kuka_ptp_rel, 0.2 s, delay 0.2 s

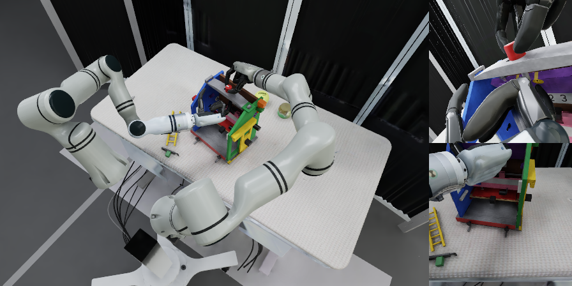R joints 69 -70 45 -62 -17 -32 -41, 456 11 278, -61 51 -61, 64 77 0, 20, tips -15 98 108, -32 117 133, -29 87 77, -41 86 60, -60 81 54. L joints -62 -97 -8 -108 48 74 -178, 442 47 235, 90 44 3, 41 -80 -43, 96, tips 24 71 132, 41 154 140, 36 84 80, 48 85 63, 64 81 53. Camera -136 -338 976, 46 31 -83, 57 -82 0

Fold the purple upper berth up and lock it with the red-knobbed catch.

R: GRIP(0.0)
L: PTP_REL {A1 0.63, A2 0.33, A3 -1.52, A4 0.51, A5 -0.07, A6 -1.88, A7 0.47}
L: GRIP(102.0)
